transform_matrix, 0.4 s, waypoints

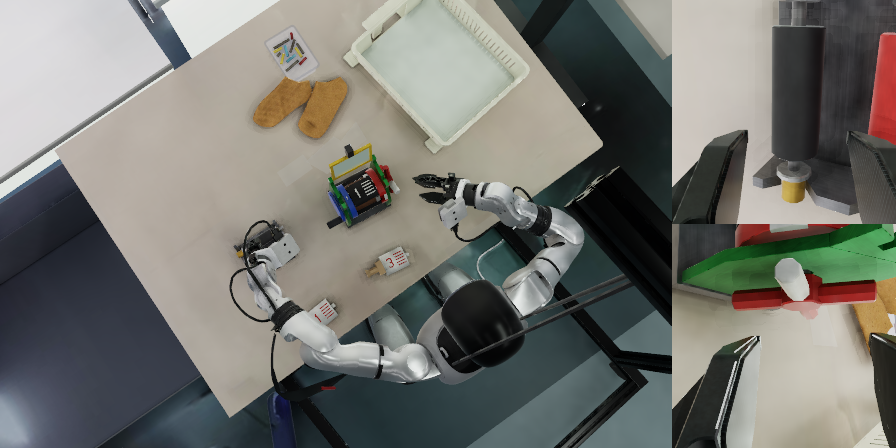R 298 -107 140, 63 60 -49, 64 -5 77, 39. L 392 272 80, 44 -13 -89, -90 1 -44, 39. Camera 188 191 1474, 11 -7 -99, -55 -84 0
right matrix: -0.438 0.638 0.634 0.298 0.798 -0.048 0.601 -0.107 0.413 0.769 -0.488 0.140; gripper: 0.039
left matrix: -0.071 -0.896 0.438 0.392 -0.991 0.015 -0.131 0.272 0.111 -0.444 -0.889 0.080; gripper: 0.039

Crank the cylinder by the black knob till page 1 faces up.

right matrix: -0.437 0.638 0.634 0.297 0.798 -0.049 0.600 -0.107 0.414 0.769 -0.488 0.140; gripper: 0.038
left matrix: -0.066 -0.902 0.426 0.388 -0.992 0.012 -0.127 0.273 0.110 -0.431 -0.896 0.078; gripper: 0.040
